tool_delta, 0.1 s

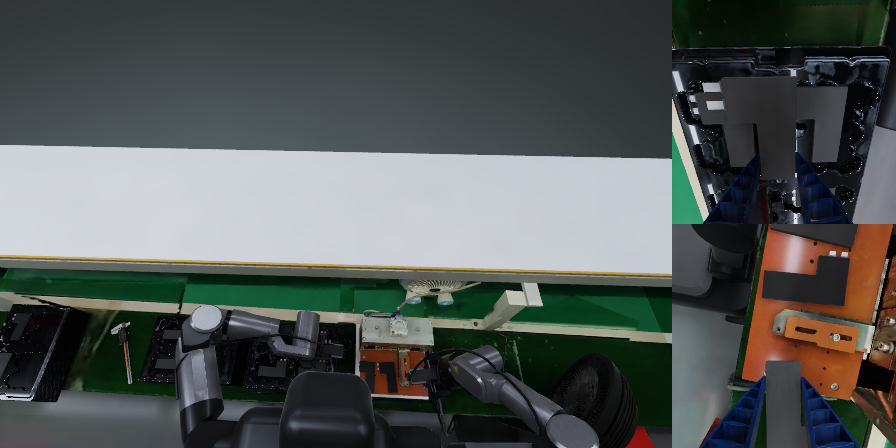R 277 1201 110, -27 96 -3, -14 0 99, 31. L -102 1245 192, -1 100 0, -6 0 -100, 31. Camera 1374, -1 87 49, 100 1 0

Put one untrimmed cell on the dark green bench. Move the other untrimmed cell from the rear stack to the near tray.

R435488485500499499486 L503498502500500500486
